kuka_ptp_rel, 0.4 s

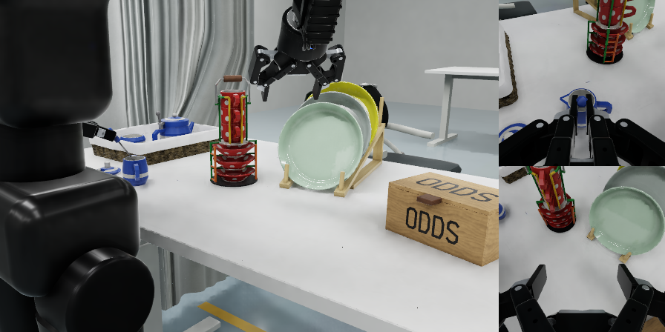R joints 72 -55 -14 107 79 -13 3, 355 -156 204, 41 50 -76, 77 -63 0, 86. L joints 19 48 -34 -102 -30 -30 -28, 232 212 112, 82 -40 -40, -44 -90 0, 11. Camera -315 -654 304, 73 64 -26, 66 -75 0

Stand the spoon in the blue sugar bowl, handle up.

R: GRIP(87.4)
L: PTP_REL {A1 6.86, A2 -1.14, A3 -8.66, A4 -1.65, A5 5.70, A6 -0.21, A7 -5.49}
L: GRIP(0.0)
